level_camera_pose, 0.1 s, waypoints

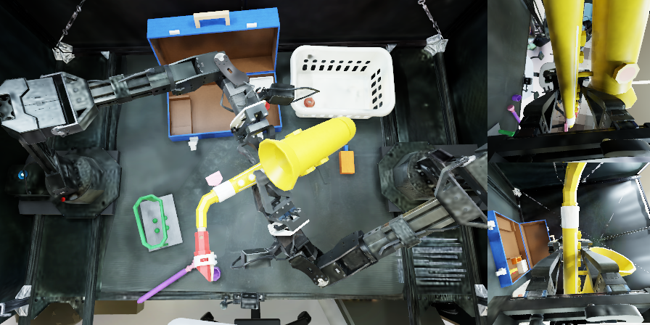R 12 555 97, -58 -20 79, 20 -97 -9, 37. L 30 557 113, 44 14 -89, 21 -98 -5, 48. Camera 860, -2 98 22, 100 2 0
R503639274442480579520403491037 L508639278544514411521402495048

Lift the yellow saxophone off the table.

R503639274441480578521403491000 L508639279545514412521402495049
